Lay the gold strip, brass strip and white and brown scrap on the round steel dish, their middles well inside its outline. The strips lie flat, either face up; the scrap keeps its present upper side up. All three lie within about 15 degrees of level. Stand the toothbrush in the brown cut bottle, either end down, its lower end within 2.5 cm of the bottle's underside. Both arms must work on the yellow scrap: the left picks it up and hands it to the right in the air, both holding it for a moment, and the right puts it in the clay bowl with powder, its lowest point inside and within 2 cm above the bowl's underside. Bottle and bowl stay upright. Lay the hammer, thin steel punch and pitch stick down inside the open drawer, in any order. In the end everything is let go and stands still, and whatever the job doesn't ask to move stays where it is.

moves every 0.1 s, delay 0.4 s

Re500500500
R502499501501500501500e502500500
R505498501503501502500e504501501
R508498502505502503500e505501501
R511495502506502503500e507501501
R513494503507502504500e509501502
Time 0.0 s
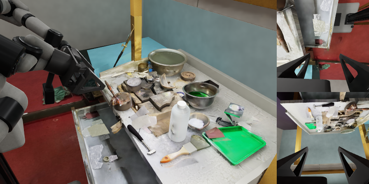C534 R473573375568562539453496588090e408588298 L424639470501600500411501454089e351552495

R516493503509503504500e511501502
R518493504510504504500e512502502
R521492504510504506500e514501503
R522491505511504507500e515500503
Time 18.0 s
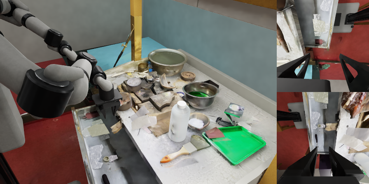C534 R470637411500600501590499544034e457556336 L424639470501600500411501454089e351552495

R497492524
R498492528
R497488539500499501500e504494537
R496490528e502492526
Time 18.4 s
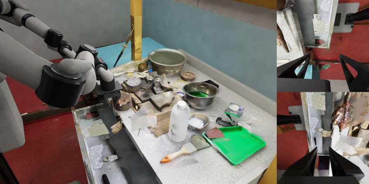C534 R470635420500600501590499544034e460558345 L424639470501600500411501454089e351552495

R498491525
R500491529
R496491537
R495490527
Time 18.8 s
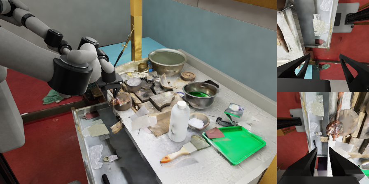C534 R469631433499600500590500544034e461557357 L424639470501600500411501454089e351552495

R497495526
R500500527
R499499530
R495498527500498501500
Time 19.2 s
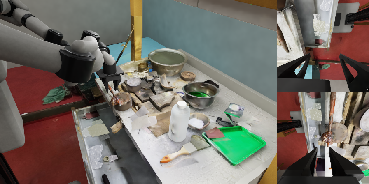C534 R468629444499600501590501545034e461557367 L424639470501600500411501454089e351552495

R498497516
R499503508
R500508505
R500510505
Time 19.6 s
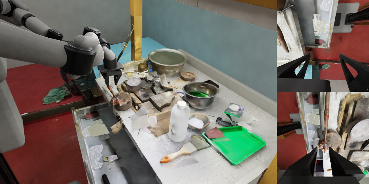C534 R468630454499600499590501544034e460557376 L424639470501600500411501454089e351552495

R498509504
R500507504e498499505
R501507504e498498505
R499508502
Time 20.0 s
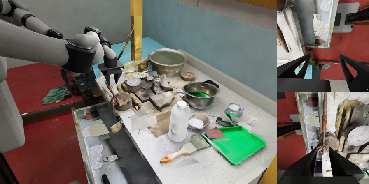C534 R468632456498600499590502544034e459558379 L424639470501600500411501454089e351552495

R498507503
R498505502
R499504500
R499502499
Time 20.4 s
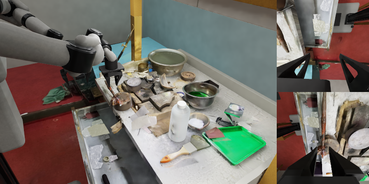C534 R469634458499600500590501544034e458559381 L424639470501600500411501454089e351552495

R499502499
R499502499
R499502499
hold
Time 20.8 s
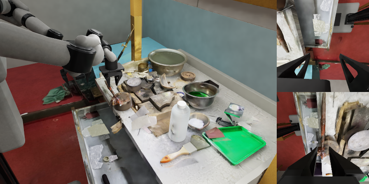C534 R469635458499600500590501544034e458560382 L424639470501600500411501454089e351552495

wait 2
R499510501
R498517503500501500500
R497519503500502500500
R498514502
R501510501
R502508500
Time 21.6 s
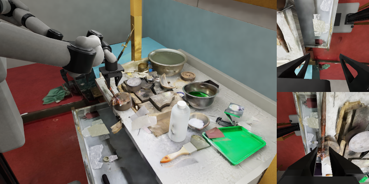C534 R468639459498600500590502544034e458562383 L424639470501600500411501454089e351552495

R502508500
R501507501
R501504501
R501505501
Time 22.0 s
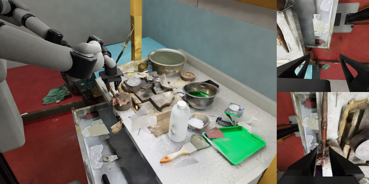C534 R467644459498600500591502542034e458566384 L424639470501600500411501454089e351552495

R501506501
R501505500
R501502500
R502500499
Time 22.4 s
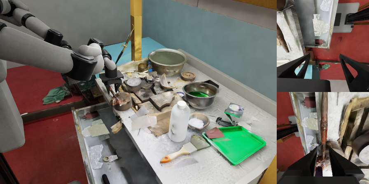C534 R467646459498600500591502542034e457567384 L424639470501600500411501454089e351552495

R502500499
R502500499
R502500499
R502500500
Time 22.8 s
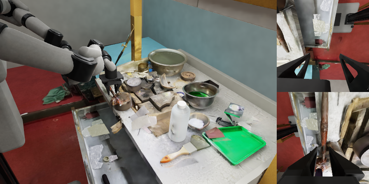C534 R467647460498600500591502542034e457568384 L424639470501600500411501454089e351552495

hold
R501500500500501499466
R501500499500501499466
R499500499500500501482
R499500500500500501489
R498500500500500501489
R498500501500500500489
R499500500
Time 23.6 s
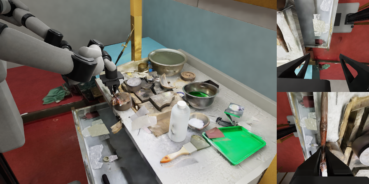C534 R468647460500600500591500542012e457568384 L424639470501600500411501454089e351552495

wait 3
R500496500
R500493500
R500486498
R499479497
R500474484
R500472470500500501490
R502481462
R504490460
R500496461
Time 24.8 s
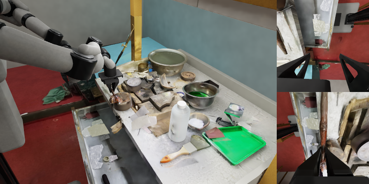C534 R466641457499600500590501543012e458565380 L424639470501600500411501454089e351552495

R501497474
R501499473e500490475
R499500467501501500490e499488470
R498500462
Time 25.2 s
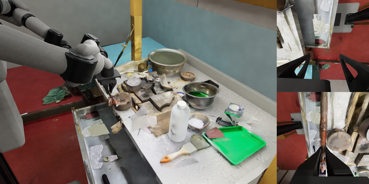C534 R465636443498600500590502544012e461560368 L424639470501600500411501454089e351552495

R505497473
R502498474500500500490
R498499470
R498499462
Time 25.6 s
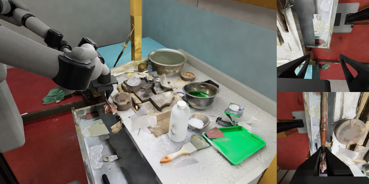C534 R463637432496600500590503543012e461558358 L424639470501600500411501454089e351552495

R503499473
R502499474
R501499471
R502501462500500500490
